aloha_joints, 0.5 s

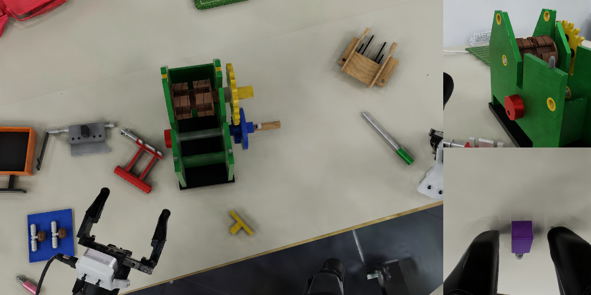R joints 89 -128 -46 28 -26 -15 9, 255 -425 12, 37 -33 -87, 67 74 1, 28. L joints -10 90 -51 -26 -55 -52 11, 264 131 169, 81 -58 11, -58 -81 -1, 81. Camera 149 32 835, 24 -7 -97, -27 -96 0
[-0.172, 1.570, -0.883, -0.448, -0.951, -0.915, 0.195, 0.99, 1.551, -2.242, -0.799, 0.489, -0.458, -0.256, 0.164, 0.34]

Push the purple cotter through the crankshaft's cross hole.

[-0.172, 1.570, -0.883, -0.448, -0.951, -0.915, 0.195, 1.00, 1.552, -2.240, -0.799, 0.483, -0.457, -0.244, 0.160, 0.00]
